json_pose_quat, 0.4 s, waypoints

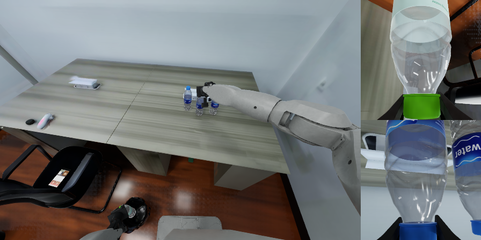R 869 -74 218, 74 7 -67, -8 100 1, 32. L 219 473 -241, 56 30 -77, -47 88 0, 31. Base. Camera 157 62 766, 64 2 -77, 2 -100 -1
{"right": {"position": [0.869, -0.074, 0.218], "rotation": [0.403, -0.036, 0.914, 0.020], "gripper": 0.032}, "left": {"position": [0.219, 0.473, -0.241], "rotation": [0.326, -0.225, 0.914, 0.083], "gripper": 0.031}, "base": [0.000, 0.000, 0.000]}

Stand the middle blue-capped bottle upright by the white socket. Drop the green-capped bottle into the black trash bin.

{"right": {"position": [0.869, -0.077, 0.216], "rotation": [0.398, -0.039, 0.916, 0.017], "gripper": 0.072}, "left": {"rotation": [0.325, -0.225, 0.915, 0.081], "gripper": 0.072}, "base": [0.000, 0.000, 0.001]}
